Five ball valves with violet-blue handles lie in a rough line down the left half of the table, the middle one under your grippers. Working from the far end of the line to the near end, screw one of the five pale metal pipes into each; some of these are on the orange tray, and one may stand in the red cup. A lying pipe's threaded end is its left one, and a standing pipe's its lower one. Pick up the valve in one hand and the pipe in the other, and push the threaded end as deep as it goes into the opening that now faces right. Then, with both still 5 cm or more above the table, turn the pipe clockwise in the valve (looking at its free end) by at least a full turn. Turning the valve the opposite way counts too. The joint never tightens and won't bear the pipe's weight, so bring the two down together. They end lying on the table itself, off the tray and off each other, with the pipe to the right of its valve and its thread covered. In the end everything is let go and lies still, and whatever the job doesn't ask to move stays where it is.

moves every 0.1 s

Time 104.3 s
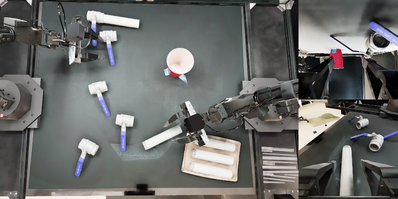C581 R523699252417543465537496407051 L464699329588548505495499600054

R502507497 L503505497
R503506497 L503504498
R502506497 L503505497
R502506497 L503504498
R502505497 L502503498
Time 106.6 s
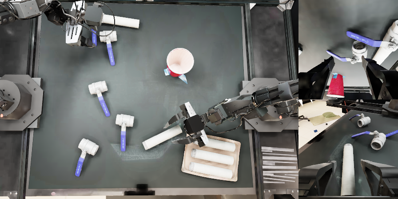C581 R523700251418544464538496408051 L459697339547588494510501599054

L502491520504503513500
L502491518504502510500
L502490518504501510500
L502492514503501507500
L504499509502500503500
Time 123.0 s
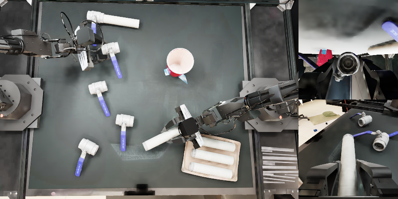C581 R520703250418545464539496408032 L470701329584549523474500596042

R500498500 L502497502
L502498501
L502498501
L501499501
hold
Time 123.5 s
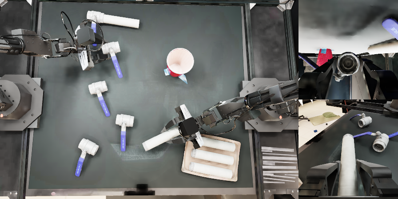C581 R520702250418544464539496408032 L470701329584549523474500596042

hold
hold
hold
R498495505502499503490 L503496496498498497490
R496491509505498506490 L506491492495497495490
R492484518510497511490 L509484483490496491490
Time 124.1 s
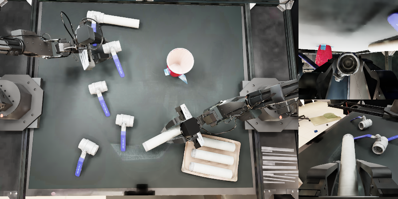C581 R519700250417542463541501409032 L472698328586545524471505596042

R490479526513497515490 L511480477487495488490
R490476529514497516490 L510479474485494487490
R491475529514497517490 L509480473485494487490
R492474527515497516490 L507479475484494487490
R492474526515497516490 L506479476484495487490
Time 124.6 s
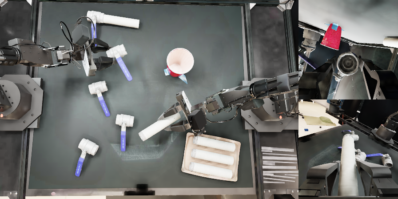C581 R516689261410528465543531415032 L477687319592531524466533588042

R493474525515497516490 L505479477484495487490
R493474524515497517490 L505479478485495487490
R494473524515498517490 L504478479485496487490
R494473523515498516490 L504478481485496487490
R494472523515498516490 L503478482485496488490
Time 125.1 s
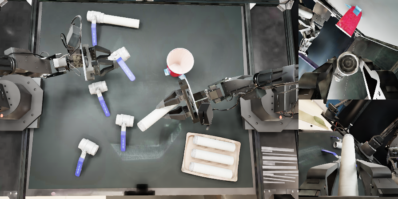C581 R515678269407513465536559428032 L480676312595515526470560574042

R493471524515498517490 L502479483485496488490
R493468524515498518490 L501479483484497487490
R492467524515498518490 L501479484484497487490
R493467523515499518490 L501479485485497488490
R494467523515499518490 L500480486485497488490
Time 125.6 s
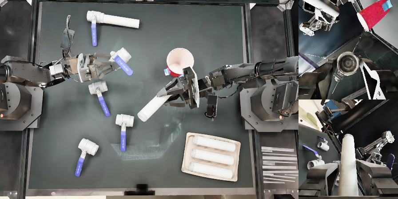C581 R514666277408498461521581445032 L481665306595501530482582554042

R495466523516499518490 L500479486486498487490
R496467524516499517490 L500478487486498487490
R497467524516499517490 L500477488486498487490
R498468524515499517490 L500477488485498487490
R499468524515499518490 L501474489485498487490
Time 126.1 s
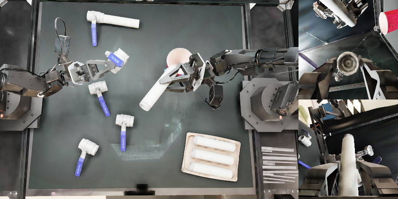C581 R515653284412484455500594467032 L480656301593489536499595531042

R499468525515499518490 L501473489486498487490
R500470525515499517490 L501473489486498486490
R500472526515500516490 L501474489486498486490
R501474527515500516490 L500473490486498486490
R503474528515500515490 L500473489486498486490
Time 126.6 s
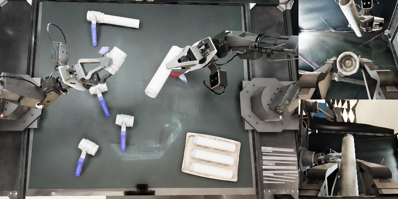C581 R517642291419474448477596487032 L480646297588479543518598510042

R504474528515500516490 L499473488486498486490
R505475528515500516490 L499473488486499486490
R504481525512500513490 L499478489489500489490
R503485522509501510490 L499485491492500492490
R500492515514505511490 L500492493487504490490
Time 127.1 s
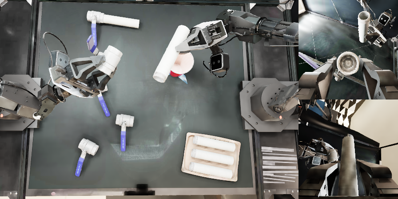C581 R521632299427469439455589508032 L479636294581473552539591487042

R497497511519509515490 L502497494481508487490
R496500509531515523490 L503500495469514481490
R495500510540519529490 L505501495460518475490
R495500509545521532490 L505502495456520472490
R495500510546522533490 L506503494455520472490
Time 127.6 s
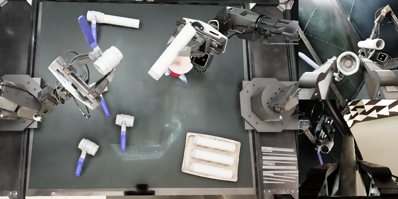C581 R522633298425473439434543562032 L480636292581473552558544432042

R495500510546522534490 L506503493455520472490
R495500511546522534490 L506504493454520472490
R495500510537519528490 L506504493463517477490
R495499510528515522490 L506504493472514482490
R492499510515509512490 L507503495486508491490
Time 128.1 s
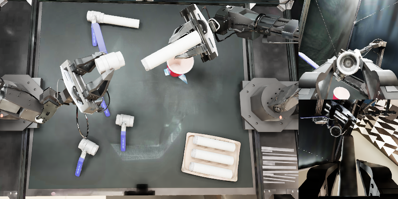C581 R521636298422475443450471581032 L481635289582472550543473414042

R489498510506505506490 L508501495496504497490
R487498509502504503490 L509501496
R487498507501503502490 L509502496502501500490
R486497506501503502490 L509502496
R487498507501503502490 L509502498
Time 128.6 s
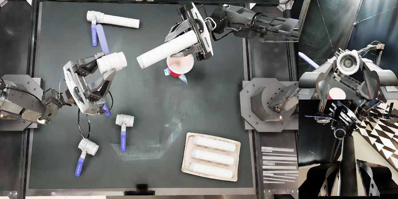C581 R518636299422475443452467581032 L482634289582471550541470414042

R489497507500503502490 L507502498
R492498507 L506503498
R493498507 L506503498
R493498507 L506503498
R493499507 L505502497
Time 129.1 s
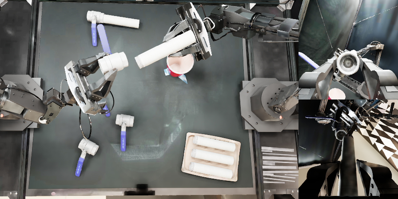C581 R517636299421475444452467582032 L483634288582470549541470414042

R494498506 L504503498
R496499505 L503502498
R497499503
R498499501
hold
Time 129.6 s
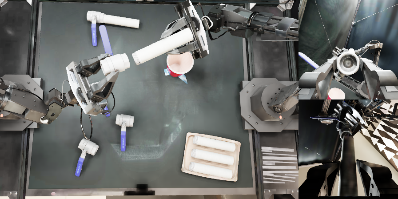C581 R516635300421474445454467582032 L484635288583471548540471413042

hold
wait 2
R497501498
R494501497
R492500496
R492499496
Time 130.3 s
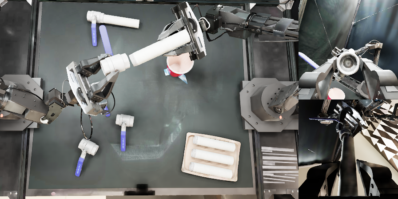C581 R514635299421474445454466582032 L484635288583471548540471413042

R493499497
R494499497
R497495497
R499492498501500501490
R500491497
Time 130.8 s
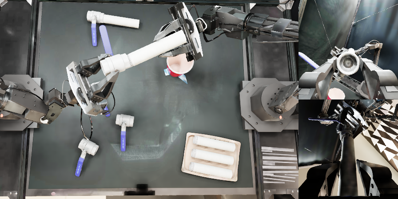C581 R512635299420474446455466582032 L484635288583471548540471413042

R501489497
R501490497
R502489496
R501493496500499501490 L499502501502500499490
R500497497499499503490 L498505501
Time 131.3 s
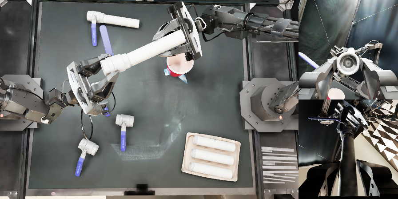C581 R511634298420474445455466582032 L484635288582470548540471413042

R500500497497499504490 L497505501503499497490
R500504497496499505490 L497506500504499496490
R500503497497500504490 L497506501504499497490
R500504497497500504490 L497506501504500497490
R500505497497499505490 L497507501504500497490
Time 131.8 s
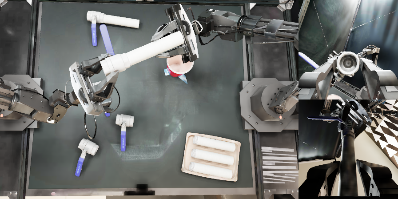C581 R510635298422466447458465584032 L484634288579461547538472412042

R500505499497499506490 L497507501504500497490
R499504500497499506490 L498506500503500497490
R498503500498499504490 L498504500502500498490
R498503500 L499502500502500498490
R499501499
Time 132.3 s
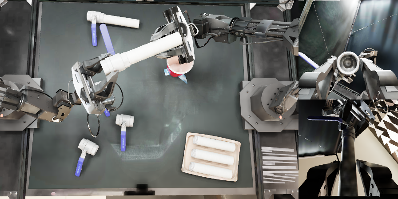C581 R509637299425460447459465584032 L484635288577455546537472411042

R499502499
R499501498
R499501498
R499501498
R499500498
R499501498
R499501498
R499501498
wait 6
R501498504496499499490 L500497501503498502490
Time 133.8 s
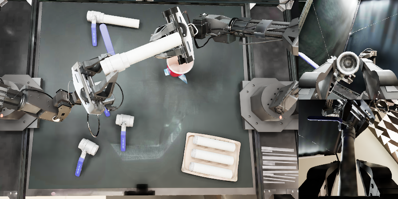C581 R509637299425460447459465584032 L484635288577455546537473411042

R502497509493498497490 L500494503506497502490
R501494514487496494490 L501491506512495505490
R502492519483495492490 L502489508516493506490
R502489521481494491490 L503489511518491507490
R503488520481494491490 L503489510518491507490
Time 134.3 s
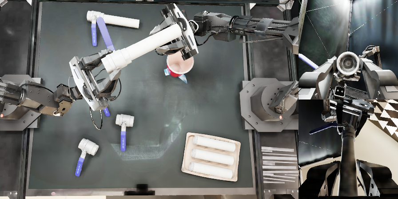C581 R509634303425457449449489585032 L485634291578453542546496411042

R503488520481494490490 L503488510518492508490
R503489519482494490490 L503489510518492508490
R503489519483495490490 L503491510517492509490
R503490518483495489490 L503493509517492509490
R503492516483495488490 L503495508517493511490
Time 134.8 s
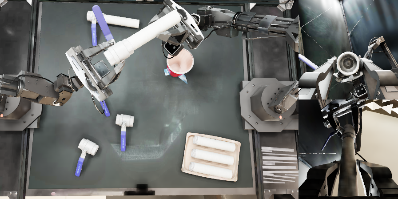C581 R510632309423457453441520579032 L486633296580454539553523419042

R503494516483495488490 L503499508518493512490
R503496516483495488490 L502501508518493513490
R503498516483495487490 L502503508518493513490
R503499516484495487490 L503504508517493513490
R503501516484495487490 L503505508517493513490
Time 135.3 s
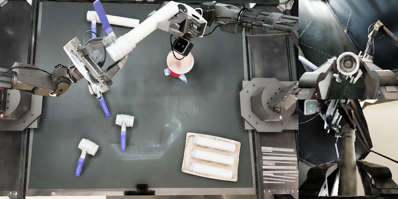C581 R510632315418462457443555561032 L487635300585461535552556436042

R503503516484496486490 L502507509517494514490
R503504515484496486490 L501508508517494515490
R503506515484497486490 L500509508516495514490
R502508514484497486490 L500511508516495514490
R502511515484497485490 L499513508517495514490
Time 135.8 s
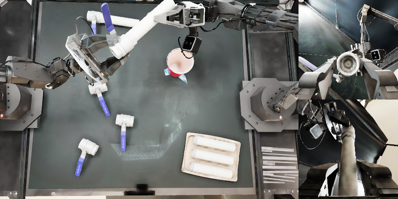C581 R509636321413472460455580540032 L488641305591474533540580455042

R501515515484497485490 L499514508517495515490
R501517515484498484490 L498515509516496515490
R501519515483499484490 L498517509516496515490
R501521515483499483490 L497519510516497515490
R500522514483499483490 L496520510516497515490
